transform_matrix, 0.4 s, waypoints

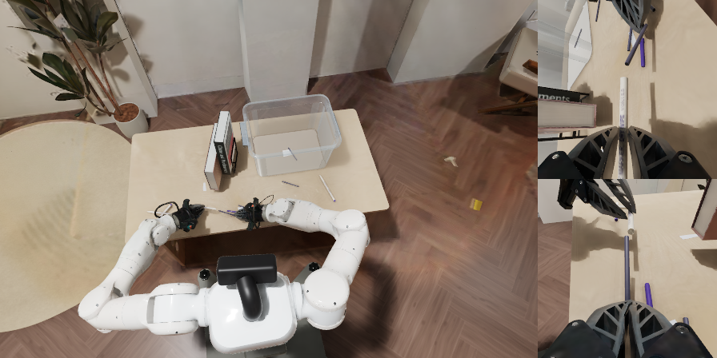R 427 75 30, 20 83 -52, 97 -23 0, 4. L 455 224 65, 58 -57 -58, -63 15 -77, 8. Camera -114 -45 1360, 47 -2 -88, -6 -100 0
right matrix: 0.119 0.973 0.196 0.427 0.504 -0.229 0.833 0.075 0.856 0.000 -0.517 0.030; gripper: 0.004
left matrix: -0.525 -0.626 0.577 0.455 -0.807 0.149 -0.572 0.224 0.272 -0.765 -0.583 0.065; gripper: 0.008

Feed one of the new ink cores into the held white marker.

right matrix: 0.121 0.972 0.200 0.429 0.497 -0.233 0.836 0.078 0.859 -0.002 -0.512 0.032; gripper: 0.000
left gripper: 0.000
